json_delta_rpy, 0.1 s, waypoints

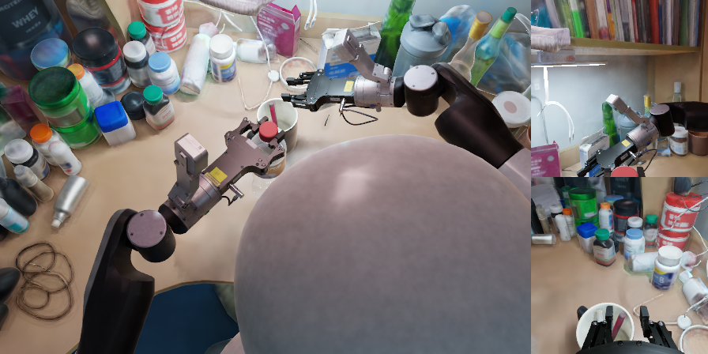R 558 -114 158, 48 82 -32, 86 -51 -2, 33. L 406 -24 279, 52 -85 -1, -85 -52 0, 31. Camera 22 83 968, 40 -11 -91, -25 -97 0

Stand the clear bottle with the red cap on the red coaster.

{"right": {"position": {"x": 38.9, "y": -58.3, "z": 22.3}, "rotation": {"roll": -11.5, "pitch": 6.0, "yaw": 5.1}, "grip": 0.50}, "left": {"position": {"x": 3.9, "y": -104.2, "z": 3.0}, "rotation": {"roll": -0.5, "pitch": -0.4, "yaw": -2.6}, "grip": 0.24}}
